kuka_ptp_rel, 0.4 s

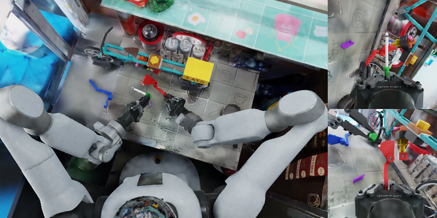R joints 33 47 -119 130 71 4 50, 425 -65 71, 71 45 -54, 67 -66 35, 11. L joints 133 67 -42 -137 131 -2 71, 397 5 164, 70 -63 -34, 55 17 81, 12. Camera 160 -41 1182, 17 -1 -98, -6 -100 0

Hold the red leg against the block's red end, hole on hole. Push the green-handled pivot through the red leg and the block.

R: PTP_REL {A1 3.73, A2 -2.54, A3 -0.80, A4 -1.26, A5 0.84, A6 -0.24, A7 -5.22}
R: GRIP(0.0)
L: PTP_REL {A1 2.85, A2 0.25, A3 -1.80, A4 6.36, A5 8.73, A6 5.51, A7 -2.99}
L: GRIP(0.0)
